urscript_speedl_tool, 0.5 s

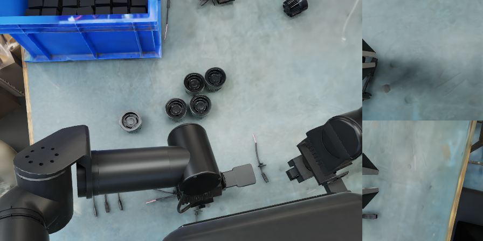R 298 893 84, 1 100 -9, -91 -3 -40, 19. L 40 925 40, 0 100 0, 24 0 -97, 9. Camera 955, 0 97 24, 100 0 0

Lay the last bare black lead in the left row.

speedl(in_tool([0.000, 0.000, 0.000, 0.00, 0.00, 0.00]), a=5) # right
rq_move(207) # right
speedl(in_tool([0.001, -0.001, -0.063, 0.00, 0.00, 0.00]), a=5) # left
rq_move(255) # left
